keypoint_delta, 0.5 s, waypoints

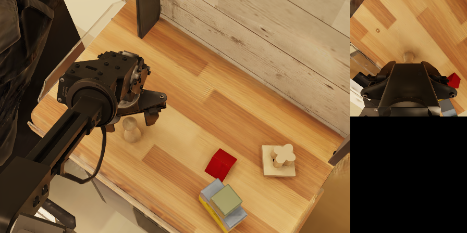R -60 700 241, 0 100 1, 98 0 19, 44. Camera 767, 0 94 33, 100 0 0

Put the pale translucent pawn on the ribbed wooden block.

R500518498508500501492500499
